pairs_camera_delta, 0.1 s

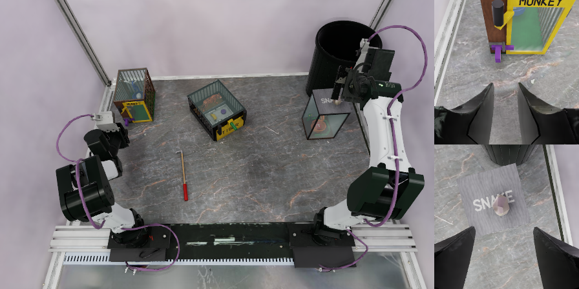R 424 -166 855, 19 -32 93, 97 17 -15, 70. L -373 -52 1023, -4 -69 72, 100 -10 -3, 26. Camera 949, -4 -50 -86

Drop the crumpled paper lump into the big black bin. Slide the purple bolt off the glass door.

R: grip=+1 | L: position x=-12 y=-16 z=-5 rotation rx=+3.1 ry=-1.5 rz=+0.2 grip=+1
